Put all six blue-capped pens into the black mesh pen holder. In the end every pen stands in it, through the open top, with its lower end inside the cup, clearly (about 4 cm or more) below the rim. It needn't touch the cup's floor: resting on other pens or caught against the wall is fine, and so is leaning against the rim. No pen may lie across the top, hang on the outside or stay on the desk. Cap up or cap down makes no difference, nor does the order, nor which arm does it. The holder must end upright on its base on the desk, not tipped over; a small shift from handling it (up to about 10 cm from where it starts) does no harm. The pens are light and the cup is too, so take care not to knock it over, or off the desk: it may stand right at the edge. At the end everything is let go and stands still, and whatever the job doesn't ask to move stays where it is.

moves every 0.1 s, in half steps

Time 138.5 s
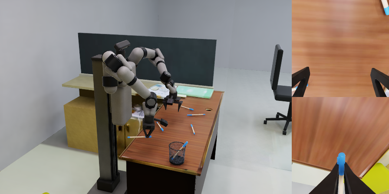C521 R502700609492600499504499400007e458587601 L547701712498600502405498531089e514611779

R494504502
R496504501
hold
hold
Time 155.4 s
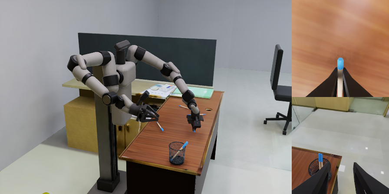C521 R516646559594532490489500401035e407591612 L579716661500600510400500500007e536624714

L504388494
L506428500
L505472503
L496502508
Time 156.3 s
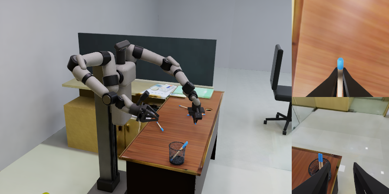C521 R516646559594532490489500401035e407591611 L580701660501600509400501500007e536615715

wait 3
L498498492498502501494e500498500
L491490471492504501494e498492492
L483478440485508501494e494482483
L478462408479512499494e489474472
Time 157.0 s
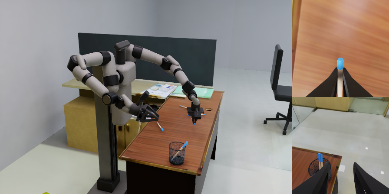C521 R516646559594532490489500401035e407591611 L576699654498600503400498502007e535613713

L465450379470516499494e486468463
L453440364466516499494e480462458
L446428356464514499494e477460455
L439420352461512498494e472460452
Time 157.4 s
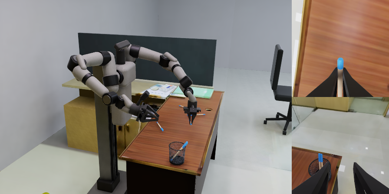C521 R516646559594532490489500401035e407591611 L566688628495598479401498511007e531606706

L432416352460510499494e470460453
L431412359460506500494e469462456
L433418373465504501494e467466458
L439424390468502500494e469470464
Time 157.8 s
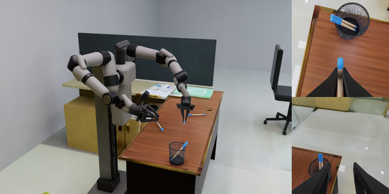C521 R516646559594532490489500401035e407591611 L552672601492589455401499515007e526599698

L447434410472500499494e472476471
L459448433479498499494e478482478
L479468461489498499494e485490486
L494486483e493496492
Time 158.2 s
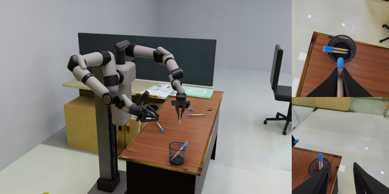C521 R516646559594532490489500401035e407591611 L546663590492583445401500514007e522596694

L499494492
L498496494
L498496494
L498496494
L499496496
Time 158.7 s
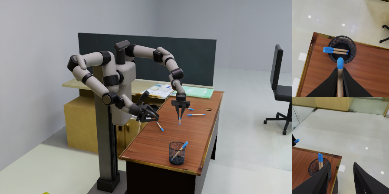C521 R516646559594532490489500401035e407591611 L545663590492583444401500514007e522596693

L501496496
hold
hold
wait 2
L494490475487500500494
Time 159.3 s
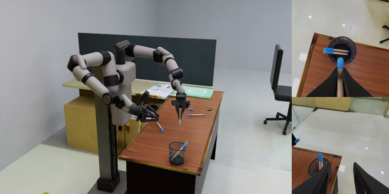C521 R516646559594532490489500401035e407591611 L546662589493582443401501514007e522596693

L488482449475500502494
L481482443468502506494
L481488449465502507494
L488490464465500507494
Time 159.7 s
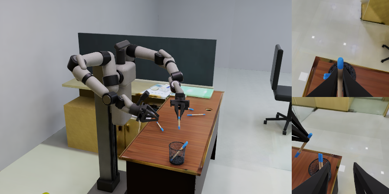C521 R516646559594532490489500401035e407591611 L542657577490566425401502515007e525601694

L492496475467498509494
L503502491466498507494
L502510499466500507494
L506524511468498506494
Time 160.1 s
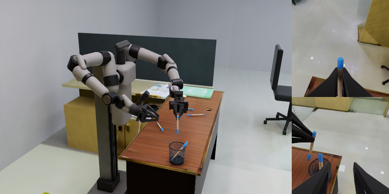C521 R516646559594532490489500401035e407591611 L541655573488544411401502514007e530610699

L508530516466498507494
L504550513478500505494
L504568507492498502494
L501570502
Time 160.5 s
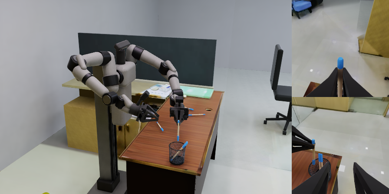C521 R516646559594532490489500401035e407591611 L542664575488531406401502513007e532620702

L491568499
L492570502
L496572506
L496572506
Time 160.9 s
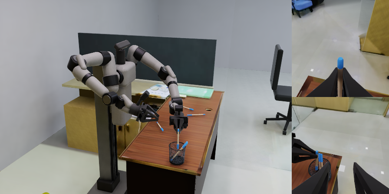C521 R516646559594532490489500401035e407591611 L543677576489531405401502512007e531627700

L492572507
L489544504501504502516
L490518501501504502516
L493502498500502500513
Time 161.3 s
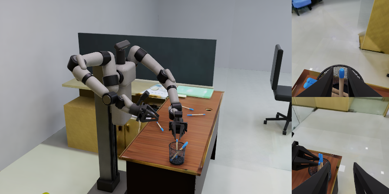C521 R516646559594532490489500401035e407591611 L542685576488531406401501513020e530632699

L495502497
L496502501
hold
hold
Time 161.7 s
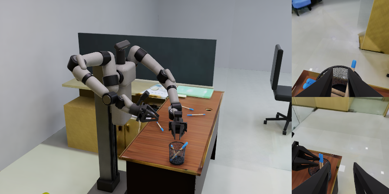C521 R516646559594532490489500401035e407591611 L541685576488531406401501513021e530631700

L502472512500500500514
L504438524500500500514
L512412542502500499508
L523408558
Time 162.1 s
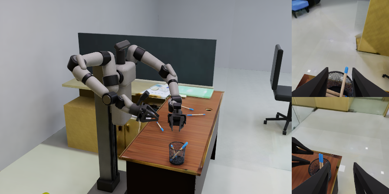C521 R516646559594532490489500401035e407591611 L540672581485530406401501516034e533623706

L527412571
L528416579
L523452551
L517486520
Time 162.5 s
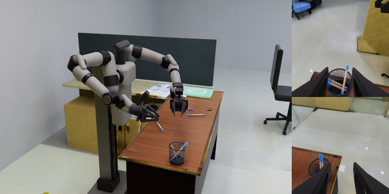C521 R516646559594532490489500401035e407591611 L543657592487530406401502514034e536612719

L503506503
L499506503
L501506502
L501506504
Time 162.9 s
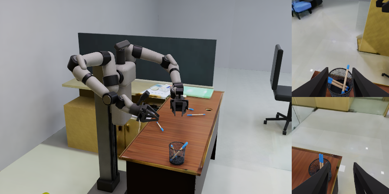C521 R516646559594532490489500401035e407591611 L544658592487531406401502514034e536612719

L501504502
hold
hold
hold
L499508503503498501500e500500500
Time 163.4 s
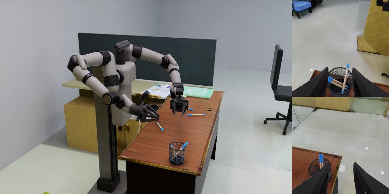C521 R516646559594532490489500401035e407591611 L544658592488531406401501513034e535612719

L496532508512494505500e499496496
L494564519528490510500e494490489
L485590532542488512500e493484484
L478602549550486511500e489478478
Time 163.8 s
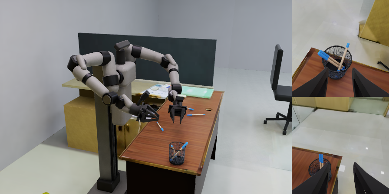C521 R516646559594532490489500401035e407591611 L542674599492552415400491504034e535610717

L474616574561484512500e488476477
L471618600570484509500e485474473
L468610622575486505500e482472472
L467596643577488504500e482472472
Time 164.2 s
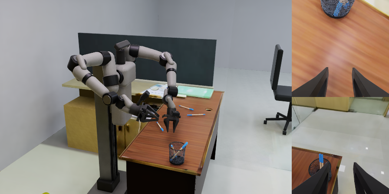C521 R516646559594532490489500401035e407591611 L536700623495588452402486485034e532605712

L469572655577490502500e481472473
L473546656574492501500e481472475
L478522646568496501500e482474476
L482504632559498500500e483478480
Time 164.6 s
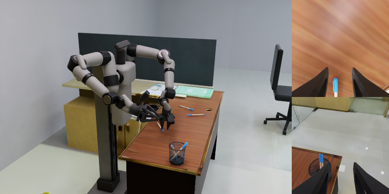C521 R516646559594532490489500401035e407591611 L529709657494600503403495475034e528600708

L487492607548500499500e484482484
L491486576536502501500e487486487
L495490542521502500500e492492490
L500494513508500498500e496496495
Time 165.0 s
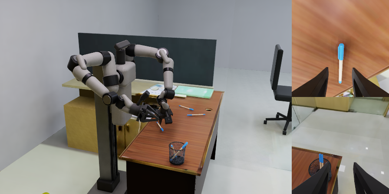C521 R516646559594532490489500401035e407591611 L528708671493597525403500474034e527598706

hold
hold
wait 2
L500518500
L498534501
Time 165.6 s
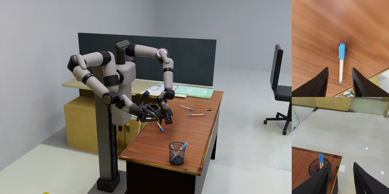C521 R516646559594532490489500401035e407591611 L528709671494596526403501474034e526599705

L494536502
L496530501e485496473
L500526500496502501500e482490470
L499518496
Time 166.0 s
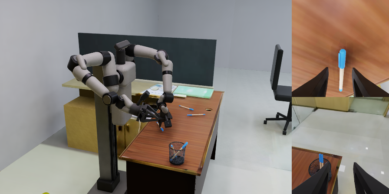C521 R516646559594532490489500401035e407591611 L527715673493596526403500475034e525600701

L498514492
L498514501
L501514502
L499512498
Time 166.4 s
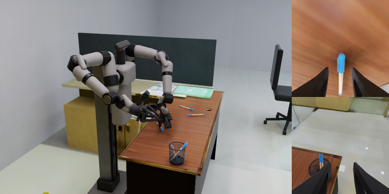C521 R516646559594532490489500401035e407591611 L527717673493596526403500475034e525601701

L499512498
L497512499
L500514500
L500510500
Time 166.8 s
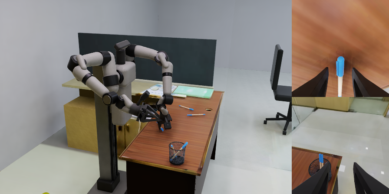C521 R516646559594532490489500401035e407591611 L527718673493596526403500475034e525602701

L501506497499500498466
L501504496499500498466
L499504496498500501480
L499504498498500501494
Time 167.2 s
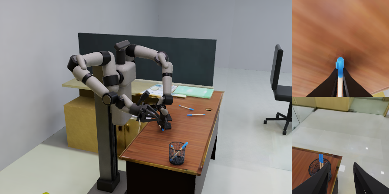C521 R516646559594532490489500401035e407591611 L527719673494596526403501475007e525603700

L499504498498500501494
L499504498498500501494
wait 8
L497502499498498501514
L497502499498498501512
L499502498498500501510
hold
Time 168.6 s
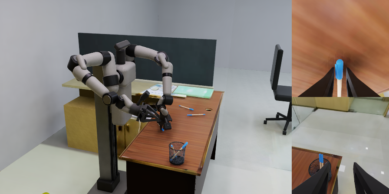C521 R516646559594532490489500401035e407591611 L527719673494597525403501475017e525603700

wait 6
L500502500
hold
L498504501
L498506501
L497506499
L499506498
L500500500
hold
L499498498
L499496498
hold
